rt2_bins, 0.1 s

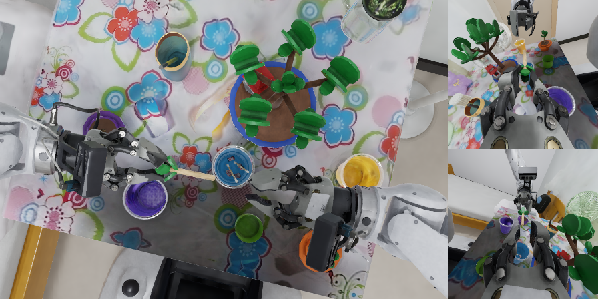R 274 9 214, -5 100 4, 94 4 33, 20. L 273 157 177, 9 -98 -18, -95 -3 -30, 16. Camera 281 65 849, 6 0 -100, 24 -97 2

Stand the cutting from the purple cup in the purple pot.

0 128 128 128 128 128 128 210 129 133 127 142 130 128 231
